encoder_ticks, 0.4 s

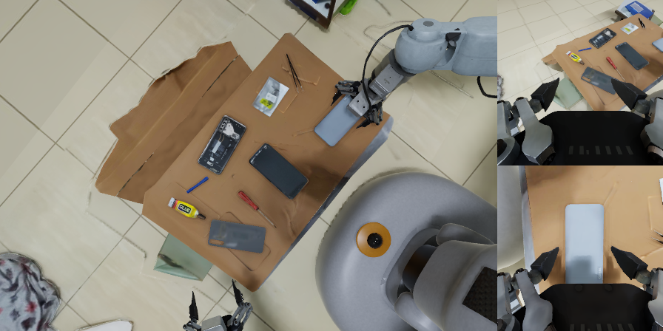R joints -46 26 -4 104 4 -27 -61, 360 -244 22, 7 40 -91, 99 -17 0, 92. L joints 111 -18 -62 -117 -56 25 22, 417 306 162, 57 -45 -68, -61 -79 0, 92. Camera 476 66 966, 3 -5 -100, -83 -55 0
1526,2344,2000,3233,2096,1742,1353,92,3313,1848,1339,717,1414,2337,2293,92

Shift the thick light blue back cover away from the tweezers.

1521,2355,1992,3219,2088,1751,1364,92,3313,1848,1339,717,1414,2337,2293,92
